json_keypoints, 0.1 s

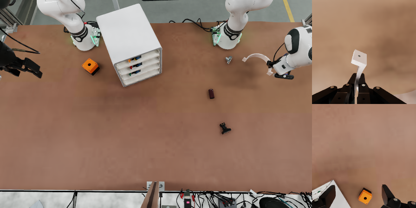R 542 -465 490, -2 0 -100, -8 -100 0, 84. L 287 724 121, -38 9 -92, -18 -98 -3, 8. Camera 859 32 1049, -33 -2 -94, 0 100 -2
{"right": {"points": [544.4, -464.9, 609.9, 546.6, -413.2, 489.7, 537.8, -517.1, 490.1]}, "left": {"points": [332.5, 712.5, 231.9, 284.3, 710.0, 121.1, 289.4, 737.5, 121.8]}}

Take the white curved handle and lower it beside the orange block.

{"right": {"points": [548.4, -444.5, 601.6, 547.1, -390.9, 482.2, 534.3, -494.7, 481.5]}, "left": {"points": [332.7, 667.3, 252.3, 286.4, 663.2, 141.2, 289.0, 683.4, 141.3]}}
